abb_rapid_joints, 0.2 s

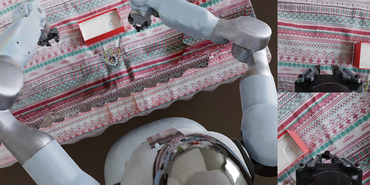R joints 0 66 -44 68 148 -9 77, 562 -106 91, 9 3 -100, -61 -79 -8, 22. L joints -39 -70 118 -58 -167 42 -25, 610 244 126, 6 0 -100, 10 -100 1, 29. Camera 125 58 1307, 14 -5 -99, -36 -93 0
T_ROB_R: MoveAbsJ [-0.1,66.0,-43.9,68.2,148.0,-9.1,76.7], vmax, fine, tool0;
T_ROB_R: g_MoveTo 22.1;
T_ROB_L: MoveAbsJ [-38.7,-69.6,117.6,-57.5,-166.6,42.2,-25.0], vmax, fine, tool0;
T_ROB_L: g_MoveTo 29.2;

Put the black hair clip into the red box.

T_ROB_R: MoveAbsJ [2.1,72.4,-43.5,61.8,147.5,-9.2,75.6], vmax, fine, tool0;
T_ROB_R: g_MoveTo 0.0;
T_ROB_L: g_MoveTo 30.3;
